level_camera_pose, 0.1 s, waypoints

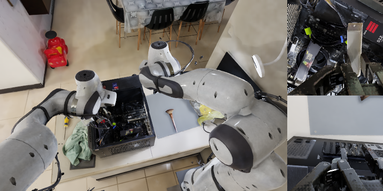R 63 793 538, 0 100 0, 33 0 -94, 34. L -209 786 366, 0 100 0, -65 0 76, 21. Camera 1041, 0 85 53, 100 0 0
R516698384500600500533500406034 L448697342500600500435500576021

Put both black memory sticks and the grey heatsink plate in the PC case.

R525698400501600500531500405034 L458697342500600500446500584000
